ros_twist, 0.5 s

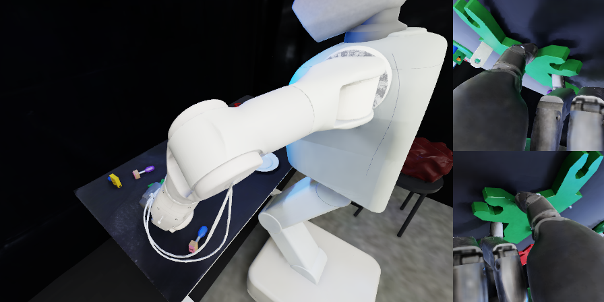R 344 -369 14, 15 21 -97, -81 59 0, 31, tips -48 -74 201, -46 -116 202, -26 -75 100, -5 -78 93, 13 -85 83. L 402 410 17, 22 -45 -86, 90 44 0, 32, tips -44 76 196, -44 117 198, -25 77 99, -4 79 94, 15 84 84. Camera -80 660 622, 51 -60 -62, -77 -64 0

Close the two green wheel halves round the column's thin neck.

right_twist: {linear: {x: 0.000, y: 0.000, z: 0.000}, angular: {x: 0.00, y: 0.00, z: 0.00}}
right_gripper: {position: 0.000}
right_thumb: {thumb_x: 0.000, thumb_y: 0.000, thumb_z: 0.000}
right_index: {index_x: 0.000, index_y: 0.000, index_z: 0.000}
right_middle: {middle_x: 0.000, middle_y: 0.000, middle_z: 0.000}
right_ring: {ring_x: 0.000, ring_y: 0.000, ring_z: 0.000}
right_little: {little_x: 0.000, little_y: 0.000, little_z: 0.000}
left_twist: {linear: {x: 0.022, y: -0.135, z: 0.123}, angular: {x: 0.00, y: 0.00, z: 0.08}}
left_gripper: {position: 0.000}
left_thumb: {thumb_x: 0.000, thumb_y: 0.000, thumb_z: 0.000}
left_index: {index_x: 0.000, index_y: 0.000, index_z: 0.000}
left_middle: {middle_x: 0.000, middle_y: 0.000, middle_z: 0.000}
left_ring: {ring_x: 0.000, ring_y: 0.000, ring_z: 0.000}
left_little: {little_x: 0.000, little_y: 0.000, little_z: 0.000}
